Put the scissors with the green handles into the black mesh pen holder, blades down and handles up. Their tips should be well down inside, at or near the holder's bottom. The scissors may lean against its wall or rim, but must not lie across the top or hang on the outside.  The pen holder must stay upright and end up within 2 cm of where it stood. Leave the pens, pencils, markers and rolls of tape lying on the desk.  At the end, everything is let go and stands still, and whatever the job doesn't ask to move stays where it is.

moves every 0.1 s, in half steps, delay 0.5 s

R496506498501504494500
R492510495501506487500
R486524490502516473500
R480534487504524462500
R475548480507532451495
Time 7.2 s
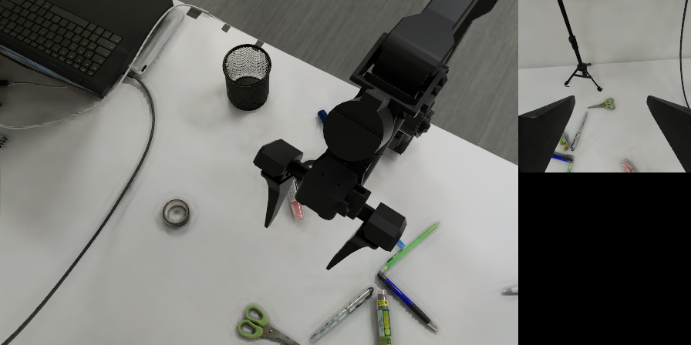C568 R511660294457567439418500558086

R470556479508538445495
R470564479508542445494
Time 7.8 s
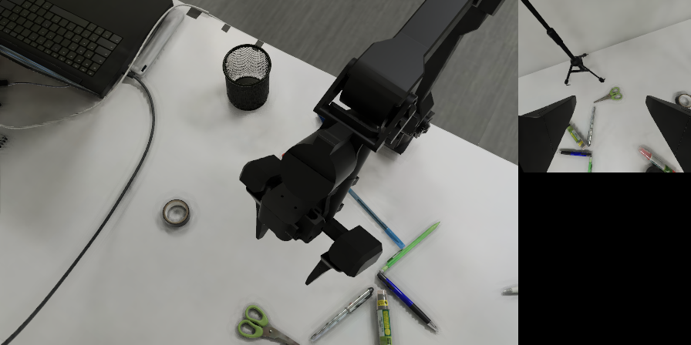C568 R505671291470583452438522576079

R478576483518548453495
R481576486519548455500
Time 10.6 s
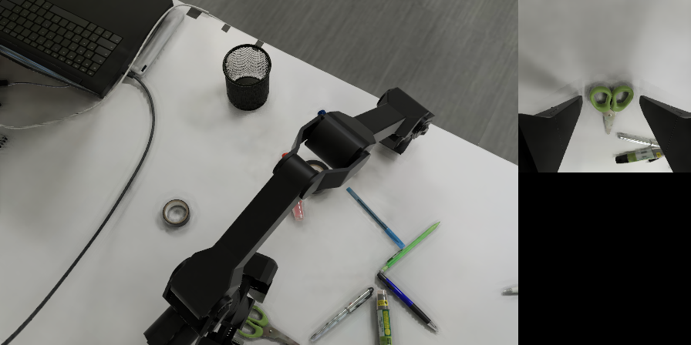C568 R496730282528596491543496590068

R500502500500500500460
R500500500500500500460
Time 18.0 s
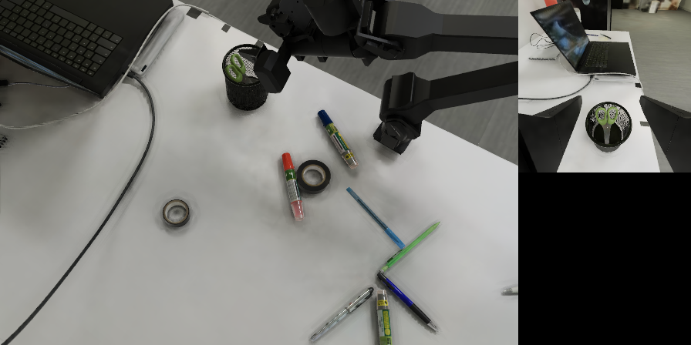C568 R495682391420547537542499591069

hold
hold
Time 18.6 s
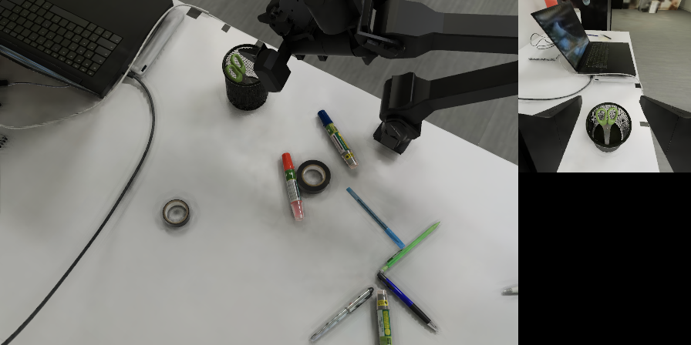C568 R495682392420547537542499591069

hold
hold
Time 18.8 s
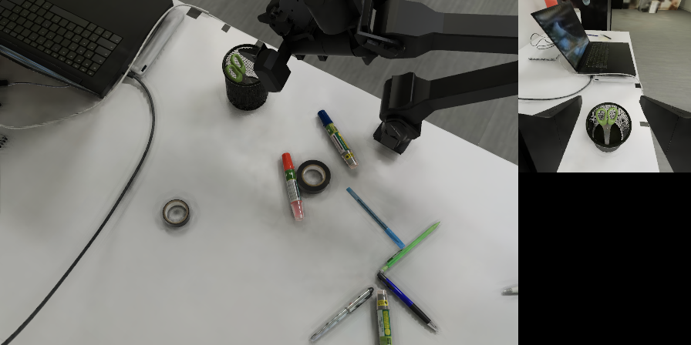C568 R495682392420547537542499591069

hold
hold
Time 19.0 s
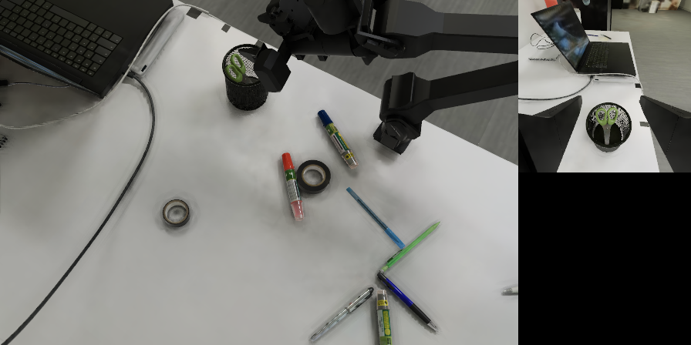C568 R495682392420547537542499591069

done
